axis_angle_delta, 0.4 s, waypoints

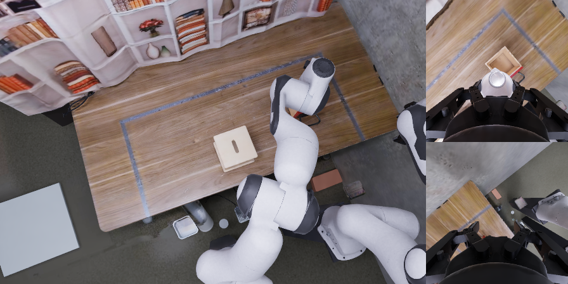R 267 -496 309, 0 1 -100, -79 61 1, 85. L 543 -266 204, 12 -13 -98, -70 -72 1, 68. Camera 188 254 1396, 23 -9 -97, -34 -94 0

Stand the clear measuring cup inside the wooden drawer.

right position: 0.0 0.0 0.1; rotation: -0.71 -0.69 -0.14 0.3
left position: 0.2 -2.5 -0.2; rotation: -0.16 -0.19 -0.97 1.3; gripper: 2.8
